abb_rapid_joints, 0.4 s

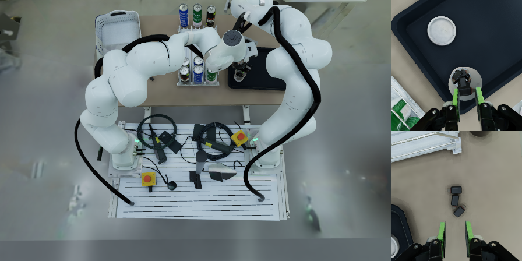R joints 15 22 -5 -100 9 125 -69, 647 -258 66, 2 11 -99, 97 -23 0, 30. L joints -44 24 -20 -97 11 139 -35, 353 -241 108, 15 -28 -95, -56 -81 16, 28. Camera -242 6 1151, 24 0 -97, -1 -100 0
T_ROB_R: MoveAbsJ [15.3,22.3,-5.1,-100.1,9.2,125.0,-69.2], vmax, fine, tool0;
T_ROB_R: g_MoveTo 29.8;
T_ROB_L: MoveAbsJ [-44.2,24.1,-19.6,-97.1,10.9,138.7,-35.0], vmax, fine, tool0;
T_ROB_L: g_MoveTo 28.0;

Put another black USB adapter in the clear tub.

T_ROB_R: g_MoveTo 29.3;
T_ROB_L: MoveAbsJ [-43.5,24.0,-19.4,-98.7,10.9,140.3,-34.4], vmax, fine, tool0;
T_ROB_L: g_MoveTo 0.0;
